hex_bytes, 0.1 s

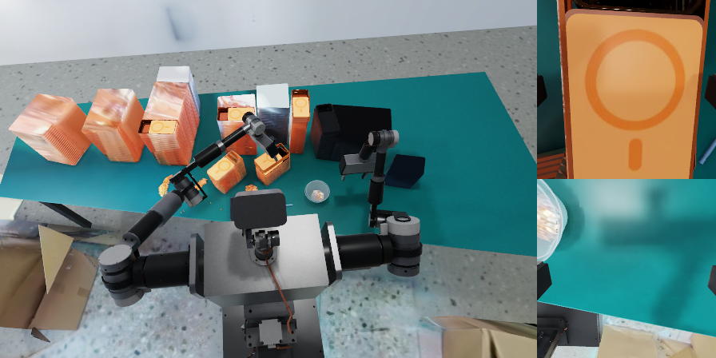R 347 1196 616, -1 100 -1, 100 1 10, 82. L -13 1246 772, 28 96 3, 61 -15 -78, 82. Camera 1401, -1 89 46, 100 2 0

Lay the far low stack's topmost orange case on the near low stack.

8008008008008008000147FA809811800800800002
